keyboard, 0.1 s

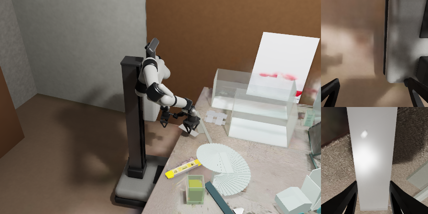R 201 1202 1483, 1 100 0, 72 -1 69, 42. L 43 1527 1983, 1 100 0, -20 0 -98, 89. Base. Camera 1249, 0 56 83, 100 0 0

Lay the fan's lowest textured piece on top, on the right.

R> d10 r3 w4 q1 x42
